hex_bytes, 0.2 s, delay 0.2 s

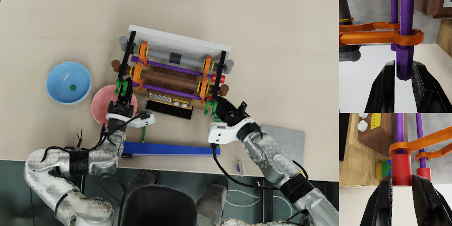R 124 789 238, -53 37 76, 13 -86 50, 21. L -104 788 290, 23 3 97, -2 100 -2, 16. Camera 940, 0 97 26, 100 0 0

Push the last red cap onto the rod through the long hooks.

7F77FD7FE8127FF7FE8E98178097FF7F78147EAFC7
